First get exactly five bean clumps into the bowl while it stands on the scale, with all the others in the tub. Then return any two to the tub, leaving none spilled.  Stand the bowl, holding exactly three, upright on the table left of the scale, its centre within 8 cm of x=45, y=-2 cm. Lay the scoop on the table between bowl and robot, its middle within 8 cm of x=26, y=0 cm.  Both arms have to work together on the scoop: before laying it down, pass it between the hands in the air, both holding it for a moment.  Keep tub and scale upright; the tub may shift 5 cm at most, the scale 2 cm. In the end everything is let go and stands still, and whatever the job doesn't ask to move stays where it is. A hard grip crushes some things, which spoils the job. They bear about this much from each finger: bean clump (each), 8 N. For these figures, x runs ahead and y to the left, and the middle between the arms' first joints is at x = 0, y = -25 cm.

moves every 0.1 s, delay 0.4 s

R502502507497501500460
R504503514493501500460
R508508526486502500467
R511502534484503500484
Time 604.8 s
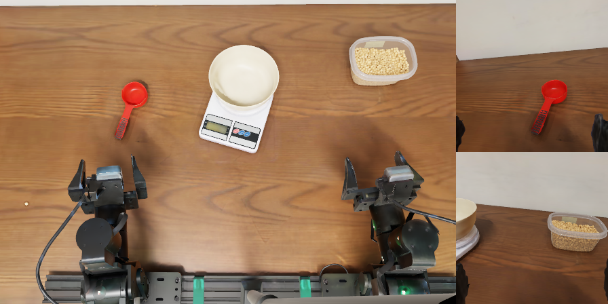C572 R567677305491510599599490510090 L435679304482513598597517515090

R509491529491502500493
R509490531491502500500
R510491535490502499500
R509487532492501499500
R510491533491502499500
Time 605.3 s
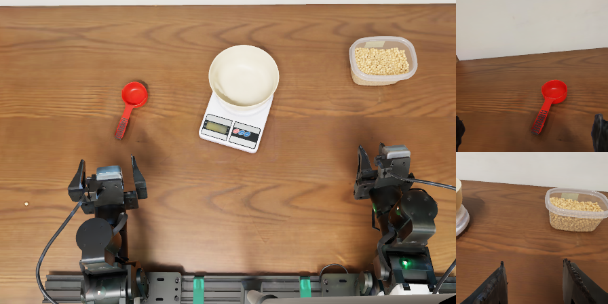C572 R569683313494530595599493509036 L435679304482513598597517515090

R512493536489502499500
R510491534492502499500
R512491535491503499500
R514494538488504499500
R513492535491503499500
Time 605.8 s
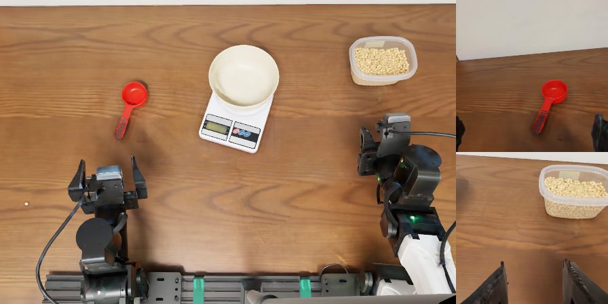C572 R572686324496549587600494508036 L435679304482513598597517515090

R515492536491504498500
R516495538488504498500
R515494535491504498500
R516494537491504498500
R517496539488504498500
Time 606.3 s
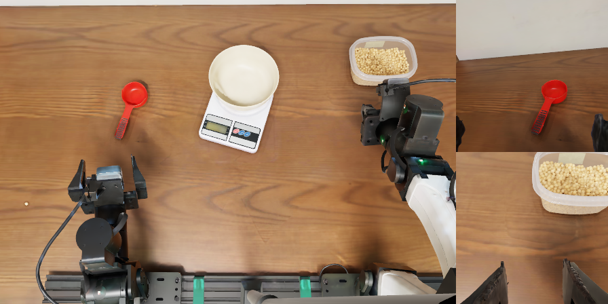C572 R575688336497566575600497507036 L435679304482513598597517515090

R516495537492504498500
R517497538491504497500
R517498537488504498500
R516496537491504498500
R516498533493504498500
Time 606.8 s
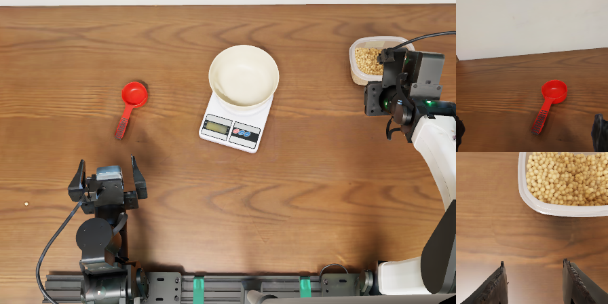C572 R579691349499581559600498504036 L435679304482513598597517515090

R515498529493504498500
R514498529493504498500
R513499525494504498500
R512499520497503498500
R511498518498503498500
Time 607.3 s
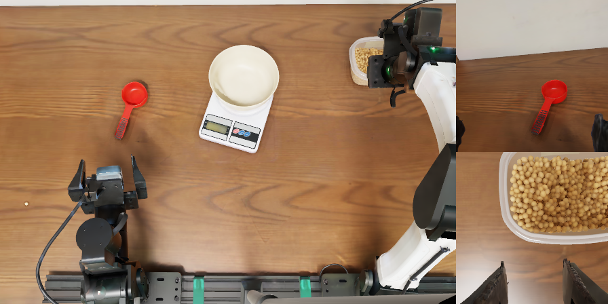C572 R582692360501590543600498502036 L435679304482513598597517515090

R510498515498503498500
R510500515498503499500
R510501513497503499500
R510501513497504499500
R510501513498504499500
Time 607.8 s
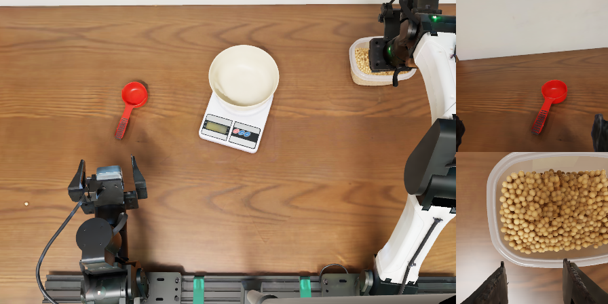C572 R584693368503594534600497501036 L435679304482513598597517515090

R509501510500503499500
R508500507500503499500
R508500505500503499500
R508500505501503499500
R507501504501503499500
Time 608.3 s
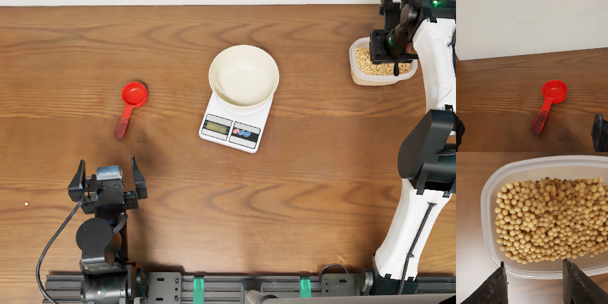C572 R585693371503596529600496500036 L435679304482513598597517515090

R507501503
R506501503
R504501503
R502500503
R500499502
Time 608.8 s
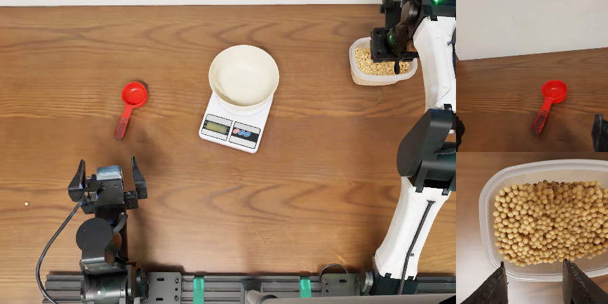C572 R586693372504596528600496499036 L435679304482513598597517515090

R500498502
hold
hold
hold
hold
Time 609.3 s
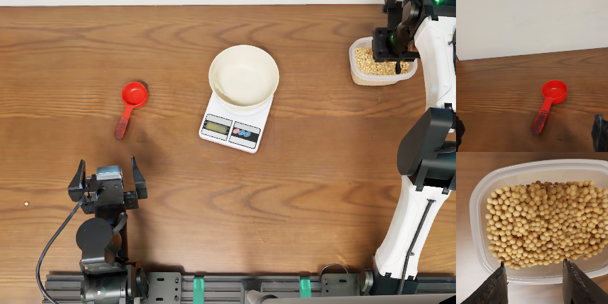C572 R588694372505596528600496497036 L435679304482513598597517515090

R499505500499502501492
R499510499498504502492
R499516499497506502500
R499518498497507503500
R498518497497508503500
R498516496497507503500
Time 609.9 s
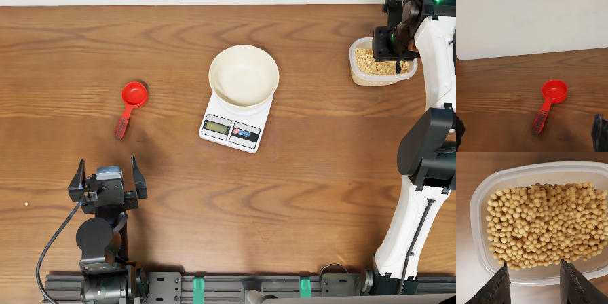C572 R588694372505596528600496497030 L435679304482513598597517515090

R497516494496505502500
R497519492495505502500
R497520492494504502500
R497521491494505503500
R496520492494504502500
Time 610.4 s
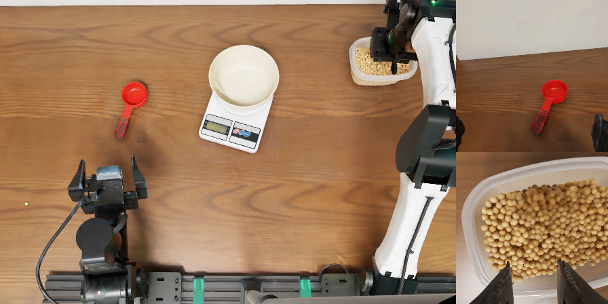C572 R588697374505596528599498488028 L435679304482513598597517515090

R496515492495503502500
R496511492496502501500
R496509493497501501500
R496509493497500501500
R496509492497500501500
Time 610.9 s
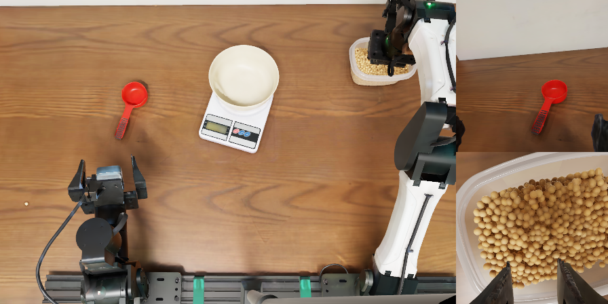C572 R588701373505597525598500483028 L435679304482513598597517515090

R496508492496499501500
R497505494
R497501497
R497501497
R497501497
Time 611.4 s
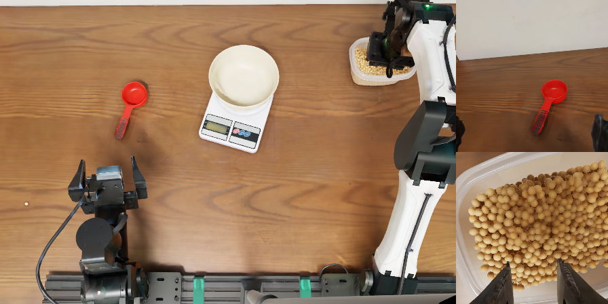C572 R588703373504597524598500481028 L435679304482513598597517515090

R498501498
hold
hold
hold
hold
R500503501
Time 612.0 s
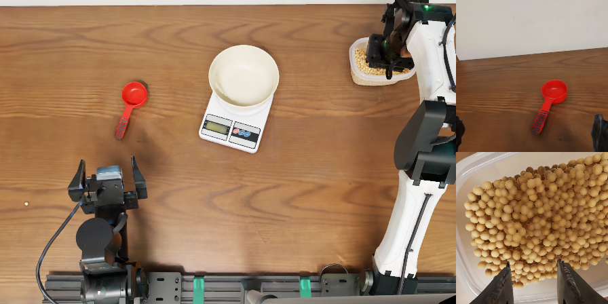C572 R588704372504597522598500481028 L435679304482513598597517515090

R500506502
R500509502
R500511502
R500514503
R500514504
R500511503
R501511503
R501510504
R500512505
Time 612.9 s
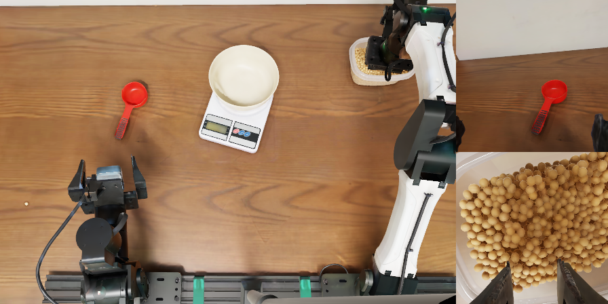C572 R588706372504598522598500481028 L435679304482513598597517515090

R500514504
R500514504
R500514503
R500510503
R501508502
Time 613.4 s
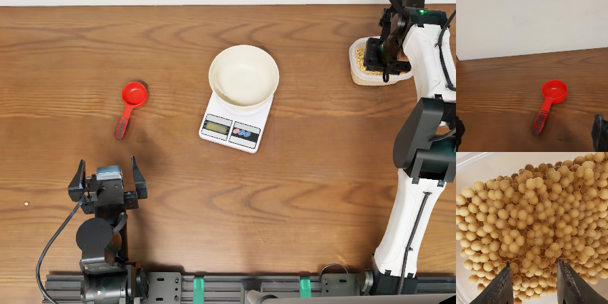C572 R588708372504598522598500481028 L435679304482513598597517515090

R500507502
R500506502
R500506502
R500506502
R500505501
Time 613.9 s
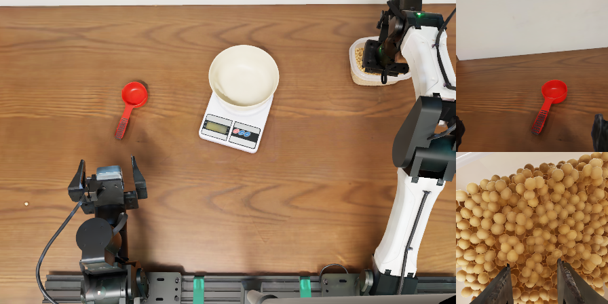C572 R588711373504598522598500481028 L435679304482513598597517515090

R500505500
R500504500
R500503500
hold
hold
hold
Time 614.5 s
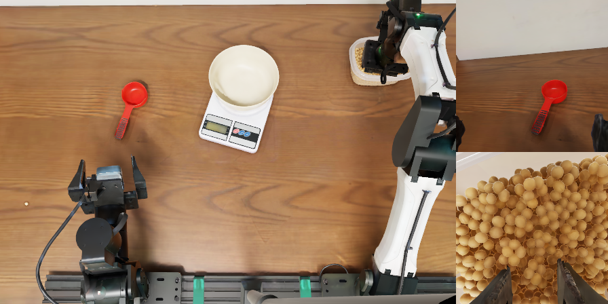C572 R588712373504597522598500481028 L435679304482513598597517515090

R500500500500500500491
R500500500500500500491
hold
R500498500
hold
hold
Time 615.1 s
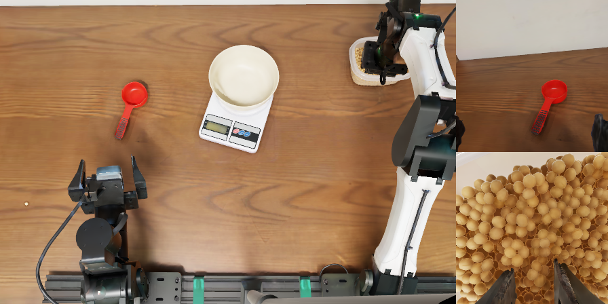C572 R588713373504598522598500481022 L435679304482513598597517515090

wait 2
R500488502503500499500
R501478503505500499500
R501465505508500499500
R501451506510500498500
R500440504509500498500
R500432502508500499500
R500439502508500499500
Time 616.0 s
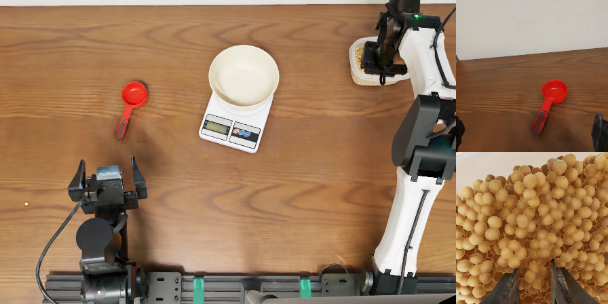C572 R588713373504598522598500481020 L435679304482513598597517515090

R500448504510500499500
R499457501509500499500
R499464497507500499500
R499469495506500499500
R499472498506500499500
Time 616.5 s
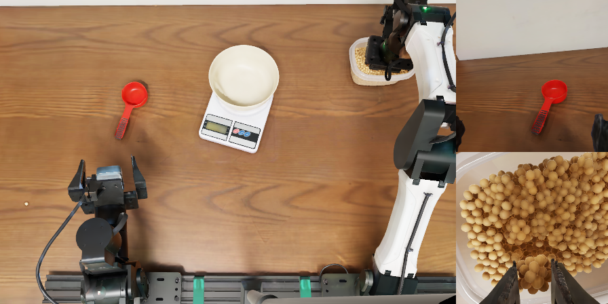C572 R588704372504597522598500481020 L435679304482513598597517515090

R499472501506500499500
R500472503507500499500
R500472503507500499500
R500471503507500499500
R500471503507500499500
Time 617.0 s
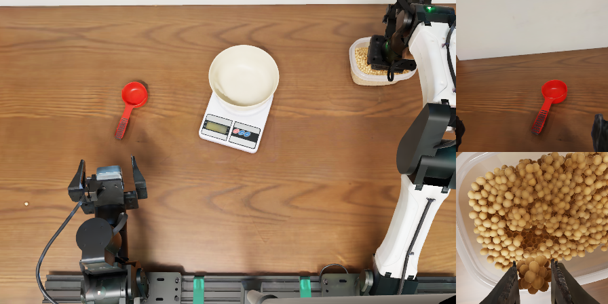C572 R587701370504597523598500481020 L435679304482513598597517515090

R500474504506500499500
R500483503504500499500
R500495502
hold
hold
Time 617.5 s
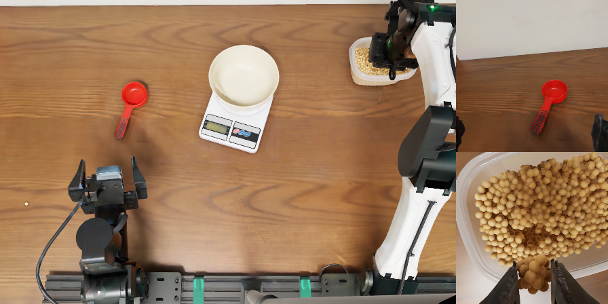C572 R587697370505596526598500481020 L435679304482513598597517515090

R489498500500497500500
R477495500501495500500
R464492498501492500500
R457489496501490500500
R456487494501490500500
R471492494501493500500
R472495493500494500500
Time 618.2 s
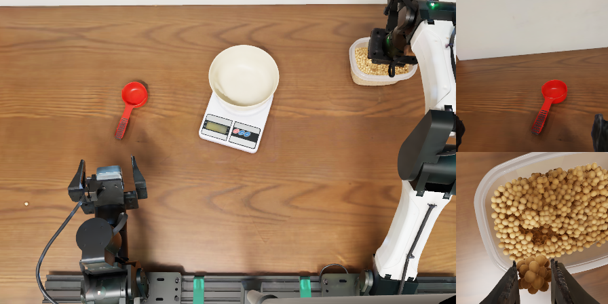C572 R584694370504596529599500484020 L435679304482513598597517515090

R469497492499493500500
R461495493499491500500
R468496493499493500500
R468495493500493500500
R467493494501493501500
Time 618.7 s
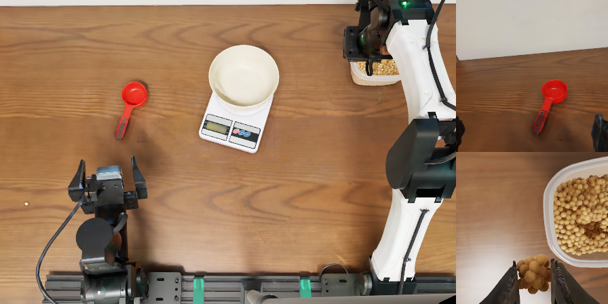C572 R568689370501595532600501496020 L435679304482513598597517515090

R462492493501492501500
R469493494501493500500
R468495495501493500500
R467495496501493501500
R460494496502492501500
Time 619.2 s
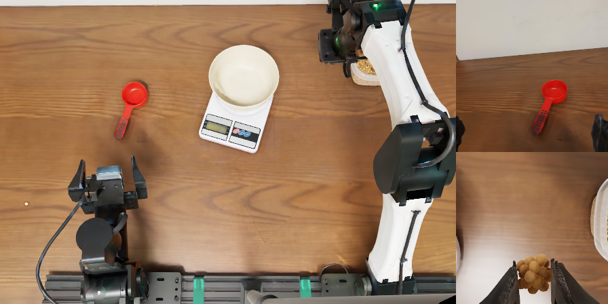C572 R553688369497595532600501507020 L435679304482513598597517515090

R468494498502494501500
R468496498501493500500
R466498500501493500500
R460501499501492500500
R469510498498494499500
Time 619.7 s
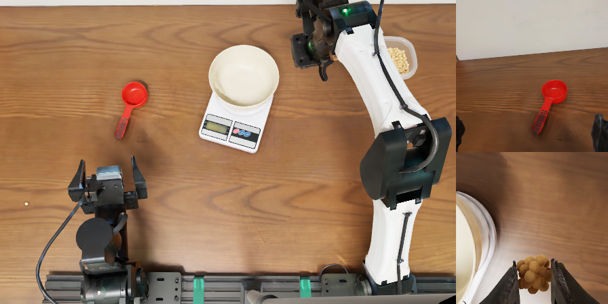C572 R538687366493594533598501519020 L435679304482513598597517515090

R469517497496494498500
R468521498496493498500
R461520498497492498500
R469519497497494498500
R470525498497493498500
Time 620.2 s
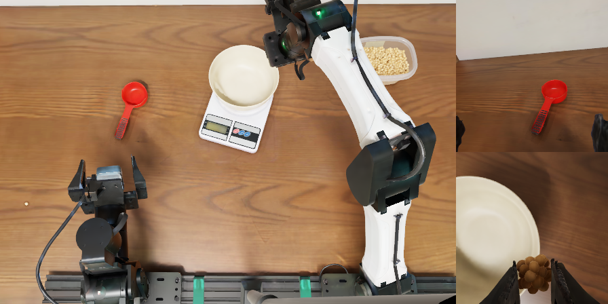C572 R523681365487592537595501530020 L435679304482513598597517515090

R471531500497493498500
R466537501496492497500
R471548502495493497500
R481552502495495497500
R492552503495498497500
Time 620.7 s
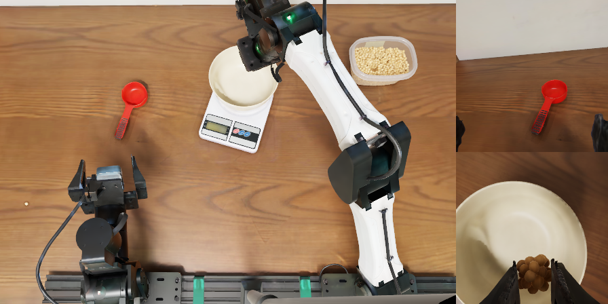C572 R510682364483592536592501539020 L435679304482513598597517515090

R499551500493499496500
R500548497492500495500
R501548497493500495500
R501544497494500496500
R501541496494499496500
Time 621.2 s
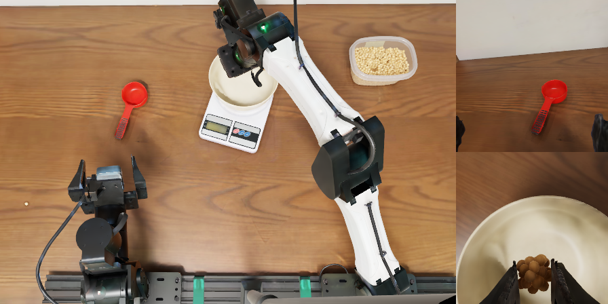C572 R500691366481591536590501544020 L435679304482513598597517515090

R502540495493499496500
R501540496494499496500
R502540496494500496500
R502541495493500496500
R502540494493500496500
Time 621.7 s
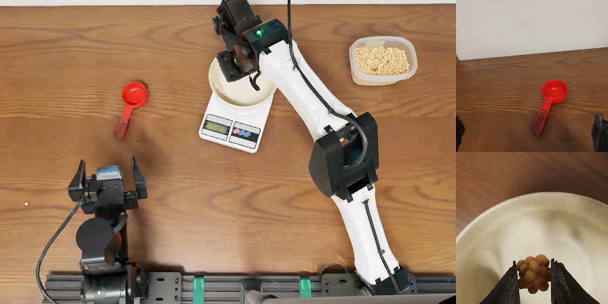C572 R500697367482592534590501544020 L435679304482513598597517515090

R502536495494499496500
R502533494494499496500
R502531494494499497500
R502531494494500497500
R502531494494500497500
